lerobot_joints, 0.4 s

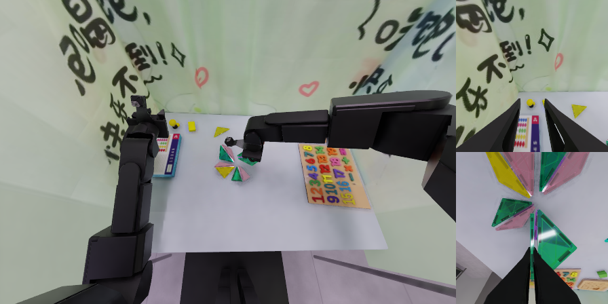R joints -62 22 101 -84 -68 5 74, 483 -71 101, -12 -8 -99, 95 -28 -9, 4. L joints 0 -10 2 111 1 1 -34, 574 266 276, 98 8 -20, 5 -99 -15, 40. Torso joints 30. Base. Camera 219 25 627, 50 1 -87, 0 -100 -1
{"right_j1.pos": -61.8, "right_j2.pos": 21.6, "right_j3.pos": 101.4, "right_j4.pos": -84.0, "right_j5.pos": -67.8, "right_j6.pos": 4.7, "right_j7.pos": 73.9, "right_grip.pos": 4, "left_j1.pos": 0.1, "left_j2.pos": -9.7, "left_j3.pos": 2.0, "left_j4.pos": 111.3, "left_j5.pos": 0.5, "left_j6.pos": 0.9, "left_j7.pos": -33.6, "left_grip.pos": 40, "t1.pos": 29.6, "forward.pos": 0.0, "left.pos": 0.0, "turn_left.pos": 0.0}

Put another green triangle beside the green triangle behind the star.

{"right_j1.pos": -61.0, "right_j2.pos": 23.9, "right_j3.pos": 97.3, "right_j4.pos": -76.4, "right_j5.pos": -82.8, "right_j6.pos": 10.9, "right_j7.pos": 73.4, "right_grip.pos": 0, "left_j1.pos": 0.1, "left_j2.pos": -9.7, "left_j3.pos": 2.0, "left_j4.pos": 111.3, "left_j5.pos": 0.5, "left_j6.pos": 0.9, "left_j7.pos": -33.6, "left_grip.pos": 39, "t1.pos": 29.6, "forward.pos": 0.0, "left.pos": 0.0, "turn_left.pos": 0.0}
